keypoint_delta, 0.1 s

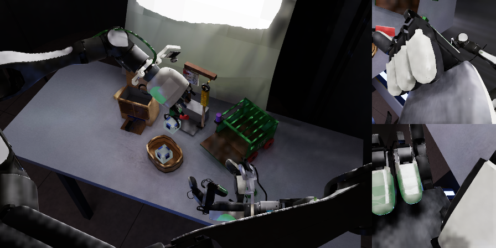R 61 742 439, -35 17 92, 92 -13 37, 90, tips 27 131 77, 29 17 88, 26 77 6, 42 73 -5, 58 70 -17. L -43 690 643, -4 99 15, 76 13 -63, 25, tips 19 -93 72, 21 -47 86, 10 -74 11, 26 -74 1, 43 -74 -10. Camera 880, 0 77 63, 100 0 0

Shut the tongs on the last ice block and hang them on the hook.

R500500500496501498505499502t500500500i500501500 L483505536474498515510504481t500500500
